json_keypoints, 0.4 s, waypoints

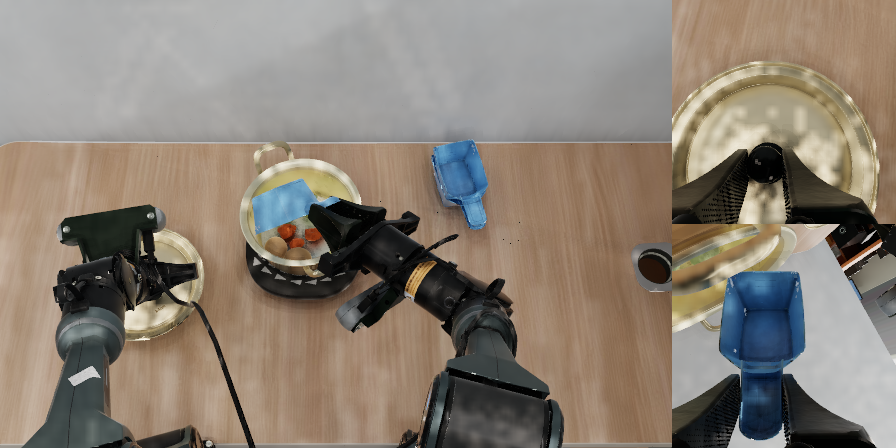R 283 -26 178, 64 75 -18, -59 62 51, 25. L 239 220 78, 46 9 -88, 20 -98 0, 22. Camera -120 -42 976, 44 1 -90, 1 -100 0
{"right": {"points": [206.4, -115.4, 199.6, 296.4, -39.6, 166.9, 269.8, -11.5, 190.0]}, "left": {"points": [184.4, 208.3, 183.7, 243.3, 199.0, 77.5, 235.0, 240.2, 77.6]}}

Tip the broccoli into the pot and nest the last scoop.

{"right": {"points": [203.4, -114.0, 198.2, 291.2, -35.6, 172.7, 281.3, -23.2, 184.8]}, "left": {"points": [184.5, 208.3, 184.0, 241.3, 209.9, 77.8, 237.3, 229.5, 77.8]}}
